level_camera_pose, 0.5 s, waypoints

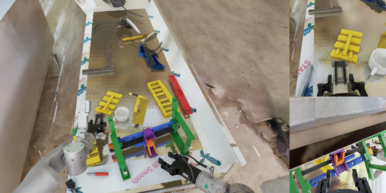R 81 636 287, -67 37 64, -74 -34 -58, 47. L -212 663 463, -1 50 87, 100 0 1, 39. Camera 694, 0 73 68, 100 0 0
R520659322433537564426466442047 L447666366499550587600500501039

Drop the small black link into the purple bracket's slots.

R520659322432537564426466441048 L447669372499549587600500501035
